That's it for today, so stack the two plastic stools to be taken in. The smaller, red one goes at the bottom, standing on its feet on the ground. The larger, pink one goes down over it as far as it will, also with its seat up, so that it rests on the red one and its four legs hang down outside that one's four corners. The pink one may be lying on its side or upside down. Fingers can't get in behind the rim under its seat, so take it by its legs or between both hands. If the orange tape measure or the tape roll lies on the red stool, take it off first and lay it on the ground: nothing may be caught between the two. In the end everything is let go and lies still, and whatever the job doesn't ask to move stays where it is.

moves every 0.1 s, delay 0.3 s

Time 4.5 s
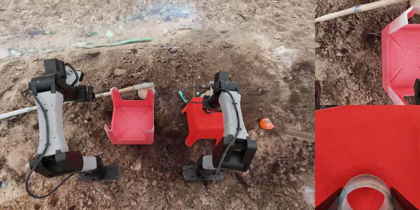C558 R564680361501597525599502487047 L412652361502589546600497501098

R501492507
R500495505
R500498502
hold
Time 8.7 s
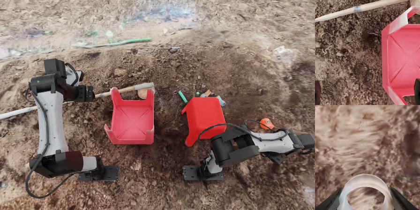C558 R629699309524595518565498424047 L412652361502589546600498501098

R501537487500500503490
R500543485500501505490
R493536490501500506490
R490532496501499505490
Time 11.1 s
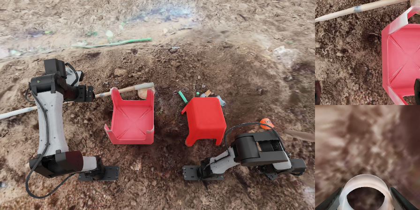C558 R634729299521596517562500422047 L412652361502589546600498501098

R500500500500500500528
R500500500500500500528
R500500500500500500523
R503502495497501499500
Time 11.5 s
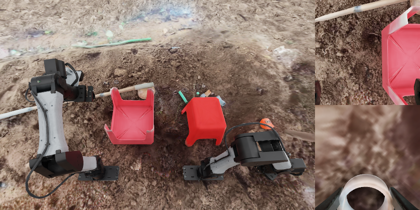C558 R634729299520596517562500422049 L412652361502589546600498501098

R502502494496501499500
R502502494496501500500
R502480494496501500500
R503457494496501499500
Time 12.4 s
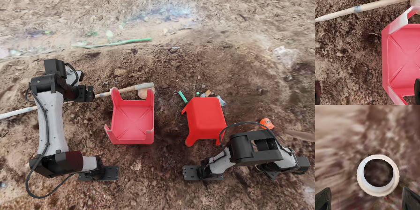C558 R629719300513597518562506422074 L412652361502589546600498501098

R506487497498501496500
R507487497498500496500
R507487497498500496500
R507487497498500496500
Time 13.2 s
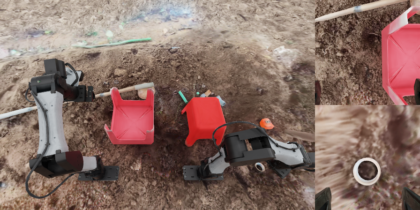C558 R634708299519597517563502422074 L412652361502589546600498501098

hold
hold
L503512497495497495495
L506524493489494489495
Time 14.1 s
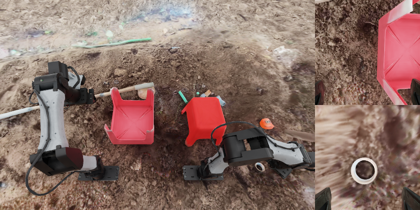C558 R634707299521596516563500422074 L413660359508593535599490506090

L512528490483486483495
L512527490482486483492
L512526490482486483494
L511525490482485484492
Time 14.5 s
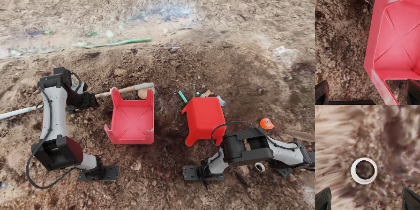C558 R634707299521596516563500422074 L416670356520596519595476520080

L512523490482485485495
L512522490481485485493
L511521491481485486495
L508514494487488490500
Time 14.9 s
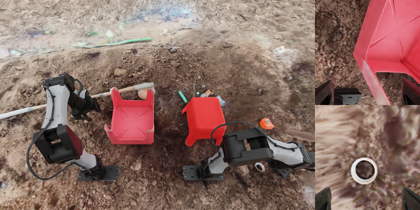C558 R634707299521596516563500422074 L419680352532595503587469537070

L508511494488489491500
L508510494488489491500
L507512494487489491500
L506508496490491493500
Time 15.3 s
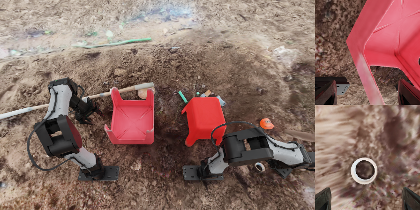C558 R634707299521596516563500422074 L421686350543590491579468552065

L505506496492492494500
L505505496492493494500
L505507496491493494500
L505507496490492494500
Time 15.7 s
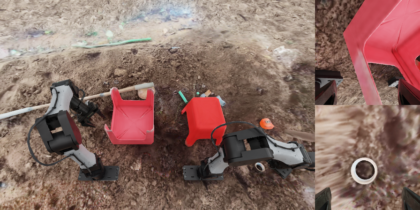C558 R634707299521596516563500422074 L423690348549586485573469561065

L505507496490492494500
L505505496492493494500
L504502498495494496500
L503500499497496497500
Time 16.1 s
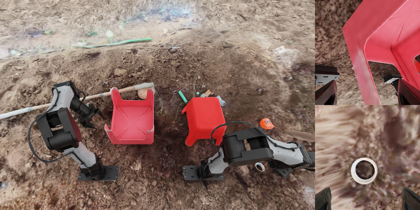C558 R634707299521596516563500422074 L424692347553583481569471566065

L502499499497496497500
L502499499498497497500
L502500499498497497500
L502500500498497498500
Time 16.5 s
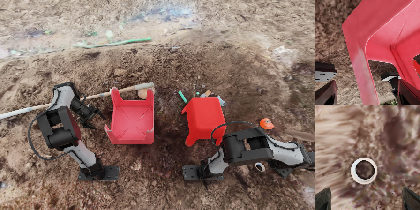C558 R634707299521596516563500422074 L424693346555581479567473569065

hold
hold
hold
hold
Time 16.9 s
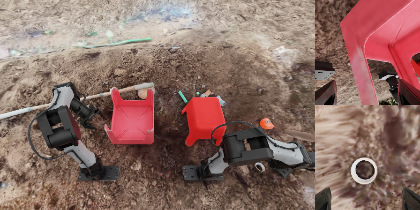C558 R634707299521596516563500422074 L425693346557580479565472571065

L502507498494496497500
L505514497488493494500
L508519494482491492500
L510519492481491492500
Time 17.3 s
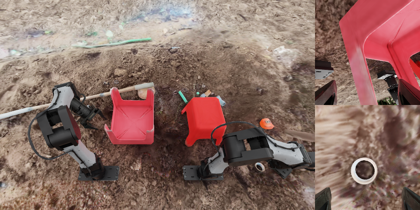C558 R634707299521596516563500422074 L425693346558579479563473572065

L513517486480495492500
L516515481480498492500
L520514480482503492500
L521512482486506493500
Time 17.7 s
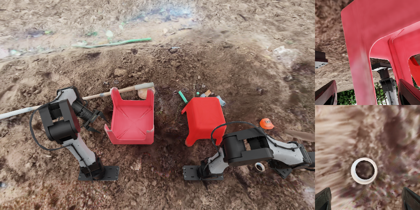C558 R634707299521596516563500422074 L427700343567568469555483582065

L520509485490508493500
L513505491495505495500
L510504492496505496500
L510503492497505496500
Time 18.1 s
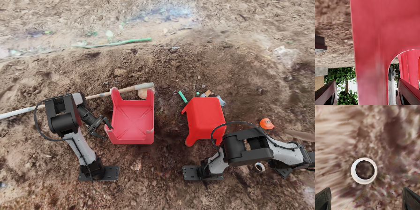C558 R634707299521596516563500422074 L433705337572554456555495583065

L511504491497506495500
L510503492498505495500
L508503493498505496500
L508503494498505496500
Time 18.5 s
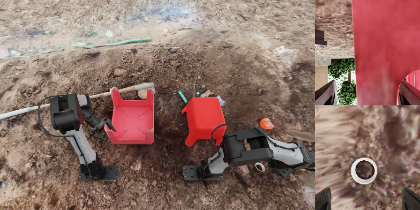C558 R634707299521596516563500422074 L437706334572547450558499582065

L508503493498505496500
L508502493498505496500
L505501496500504497460
L503501498501503498460
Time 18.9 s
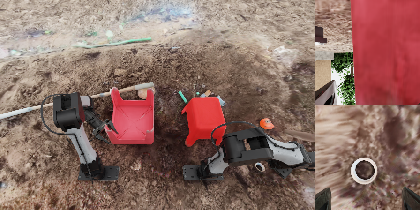C558 R634707299521596516563500422074 L439707332573542445560501580065

L502500499502503499460
L502500498501503499475
L502501501503502499485
L501501502503502499485
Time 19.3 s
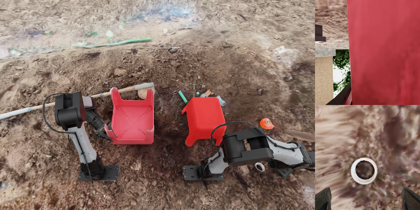C558 R634707299521596516563500422074 L440707330572539443561502579021

L501501502503502499485
L501501502503502499490
L501501502503502499490
L501501502503502499490
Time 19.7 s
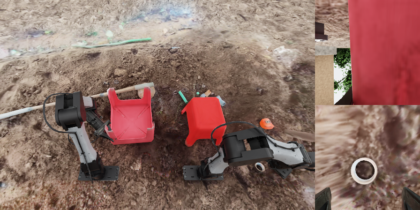C558 R634707299521596516563500422074 L440707330572539442562503579016

L500500502
hold
hold
hold
L499496500505500500490
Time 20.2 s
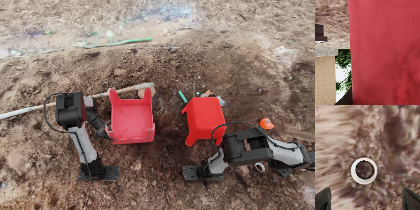C558 R634707299521596516563500422074 L441708330571539442563501578015

L500492499508500500490
L501486497514501500490
L502480494518501500490
L503477490521501500490
L504478488522501500490
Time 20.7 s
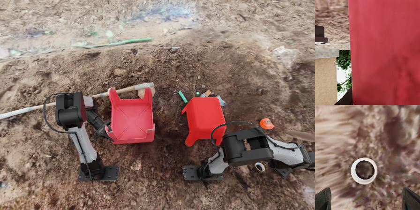C558 R634707299521596516563500422074 L441707330570541442564499577015

L505480486522501500490
L506482486522501500490
L506484485522502499490
L507486486522502499490
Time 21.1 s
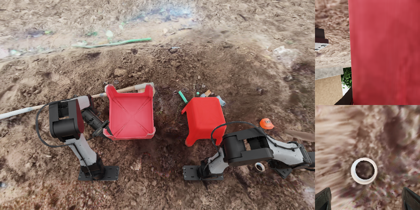C558 R634707299521596516563500422074 L441701328568555451566484574015

L506491490515500498490
L505495495508499497490
L505498498503498497490
L505498499501498497490
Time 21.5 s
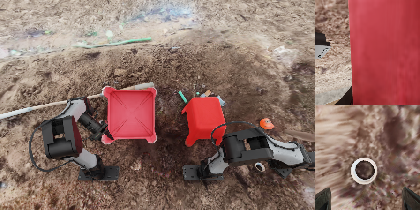C558 R634707299521596516563500422074 L441696324564567463569470565015

L505498499501497497490
L505498499502497497490
L505498500502497497490
L505497502502497497490
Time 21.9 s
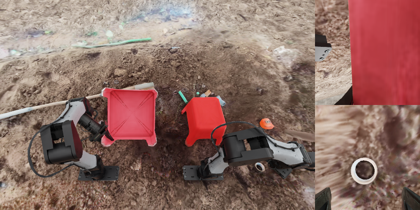C558 R634707299521596516563500422074 L441696323563569464571468563015

L504497502501498497490
L502498501
hold
hold
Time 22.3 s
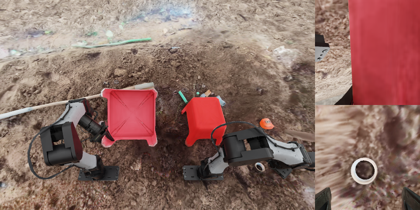C558 R634707299521596516563500422074 L442695322565568466569466564015

hold
hold
L501501508507504502490
L503501517514507503490
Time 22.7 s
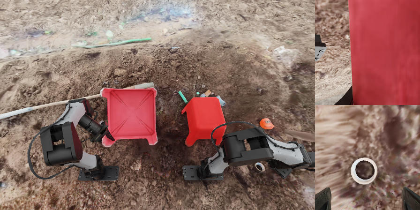C558 R634707299521596516563500422074 L443695323566567467568465564015

L504500526520510504490
L504497530522511505490
L505494536524511505490
L505493537524511505490
L506491538524511505490
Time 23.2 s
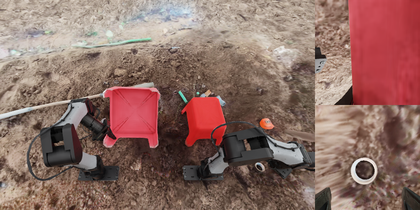C558 R634707299521596516563500422074 L444697327562573471573459554015

L507489539524510505490
L509487540525510505490
L510485542525509504490
L512482543525509504490
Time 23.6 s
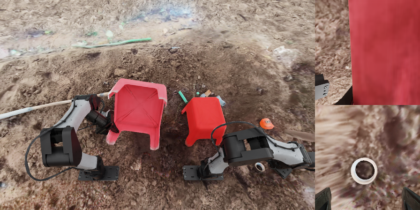C558 R634707299521596516563500422074 L446697336556581482581451534015

L513480544526508504490
L515478545526507504490
L516477544525507503490
L518474545525506503490
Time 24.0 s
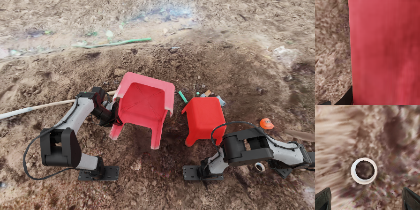C558 R634707299521596516563500422074 L450695348552585496585448510015

L519472547526505502490
L513478535518502502490
L513478534517500502490
L516476538519500502490
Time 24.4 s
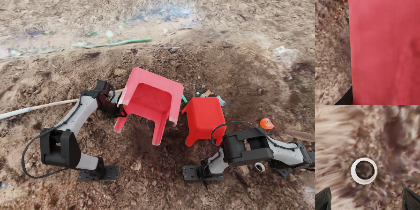C558 R634707299521596516563500422074 L456691360550585513586451486015

L514476535516499501490
L516475536516499500490
L518473540518499500490
L516475536516498500490
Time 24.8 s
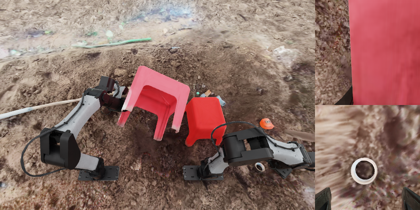C558 R634707299521596516563500422074 L460686368550582526586457471015

L518471537517497499490
L521467542521497499490
L526461547524497498490
L527459546524496498490
